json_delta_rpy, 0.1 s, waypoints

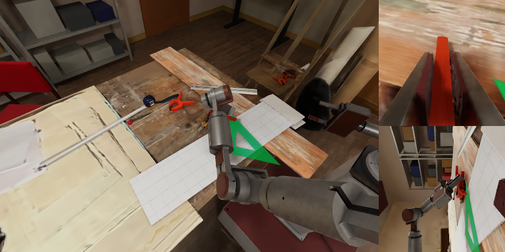R 268 -207 123, 95 32 -1, -1 0 -100, 84. L 606 31 37, 19 -68 -71, -96 -27 0, 12. Camera 222 595 725, 46 -39 -79, -64 -76 0

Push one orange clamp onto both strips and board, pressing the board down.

{"right": {"position": {"x": 0.6, "y": -0.5, "z": -0.9}, "rotation": {"roll": -0.2, "pitch": 0.2, "yaw": -0.1}}, "left": {"position": {"x": -0.4, "y": 0.1, "z": 9.1}, "grip": 0.00}}
